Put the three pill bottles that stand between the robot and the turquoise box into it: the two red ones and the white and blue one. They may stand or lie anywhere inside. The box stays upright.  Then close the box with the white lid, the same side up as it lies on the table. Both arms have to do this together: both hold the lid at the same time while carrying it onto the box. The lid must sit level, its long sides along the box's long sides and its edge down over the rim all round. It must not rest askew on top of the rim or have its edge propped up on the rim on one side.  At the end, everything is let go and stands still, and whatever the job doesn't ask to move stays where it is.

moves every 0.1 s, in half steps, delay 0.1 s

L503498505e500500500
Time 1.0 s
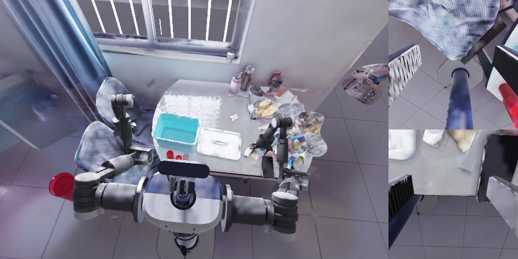C558 R608819402498600495600502490075e628784348 L399803423497600495581505559074e417780379

R503500496 L515494517506502501500e500498502
R503500496 L529488530510504502500e495500503
L545484541514504501500e493498505
L559482545516506501500e493498507
L575480544516510499500e490496508
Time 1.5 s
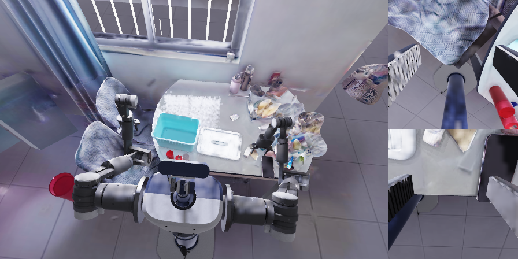C558 R608819402498600495600502490075e628784348 L404801429496600501581503558074e416779380

L591482537514510499500e490496508
L603486525513512498500e488496508
L615492507511514496500e488496508
L618502487507514497500e490498508
L616512468500514498500e491496506
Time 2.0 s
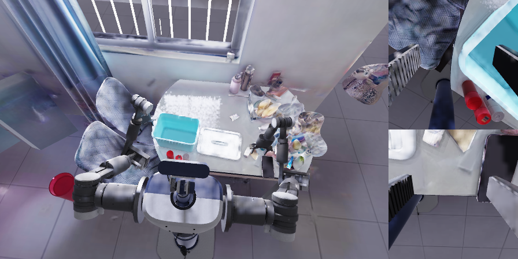C558 R608819402498600495600502490075e628784348 L433798436500599514586493550074e412778382

L611520449496514497500e493496507
L600526433492512499500e493498505
L585532422490512500500e493498505
L568534419489510502500e495498503
L551534420489508504500e495500503
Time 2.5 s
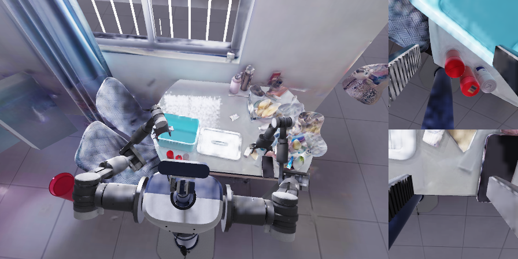C558 R608819402498600495600502490075e628784348 L459805420502600507591495542074e410778384

L537528429489506504500e498498502
L522520447491504503500e500500502
L514510470e500500500
L508502489e502498500
L505500497
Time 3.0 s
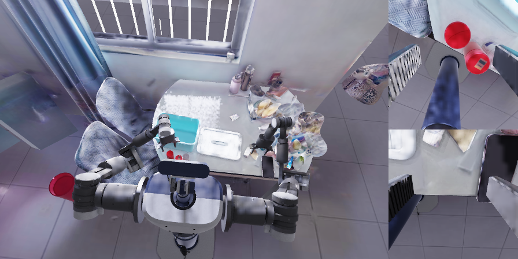C558 R608819402498600495600502490075e628784348 L465811406500600500592500539074e409778384

L504498499
L504498499
L504498499
L506498499
L506498499
L504496499
L504496499
L506498499
L506498499
L504498501
L504498501
L506498499
L506498499
L504498499
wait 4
L502508500502500502500
L502518500504500503500
L502524500506500503500
L502526500
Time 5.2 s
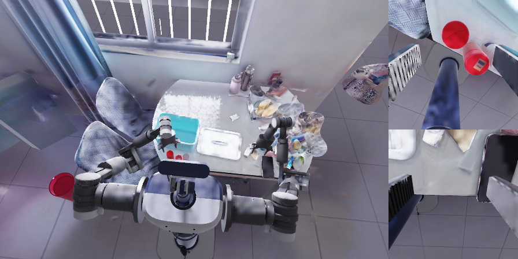C558 R608819402498600495600502490075e628784348 L466813406499600502592500538074e409779383

L500526500504500503500
L500524500506500503500
L500524500506500503500
L500526500504500501500
L500526500504500501500e504522480
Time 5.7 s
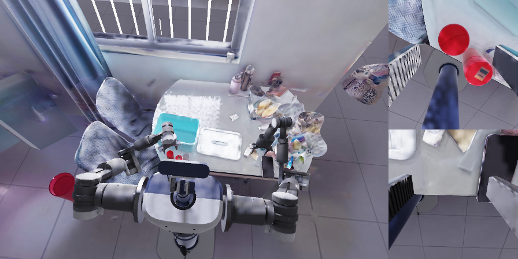C558 R608819402498600495600502490075e628784348 L467819406497600507592500539074e407781381

L500526500506500503500e508524477
L505526495504502503500
L502524498504502503500
L500524502506500503500
L500526502e509526473
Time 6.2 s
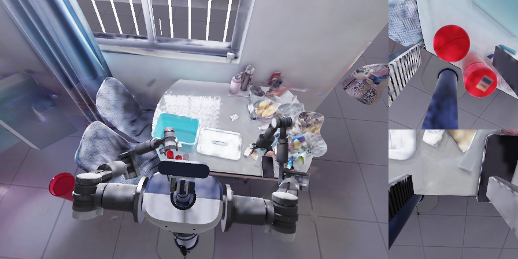C558 R608819402498600495600502490075e628784348 L467826407495599512592500539074e407786378

L498526500504500503500e512530468
L503526496504500501500
L500524502504500501500
L496526501504500503500
L495526503506500503500e510524469
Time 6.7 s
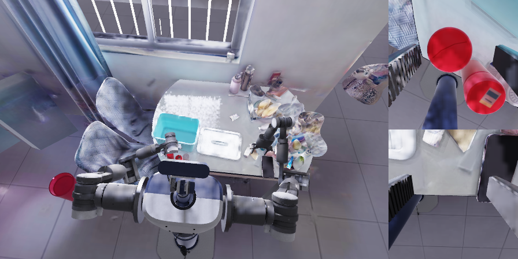C558 R608819402498600495600502490075e628784348 L467832408494598516592500539074e408790373

L497524504506500503500e515528464
L503516492500500500495
L501506496500500500495
L500502500500500500490
L500500500500500500490
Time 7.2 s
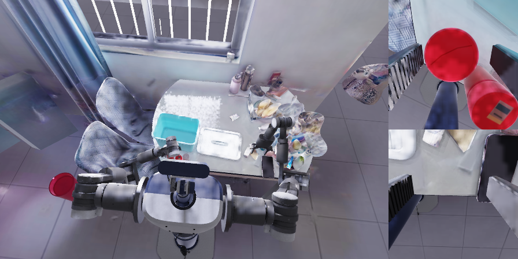C558 R608819402498600495600502490075e628784348 L466836408492598519592500539068e408794368

L500500500500500500490
L500500500500500500490
L500500500500500500490
L500500500500500500490
L500500500500500500490
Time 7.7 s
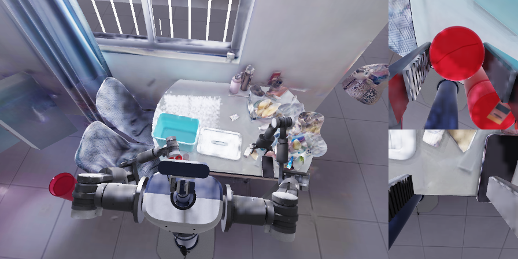C558 R608819402498600495600502490075e628784348 L466836408492598519592500539049e408794368

L502500500500500500490
L500500500500500500490
L500500500500500500495
L500500500500500500495
L500480500498500500495
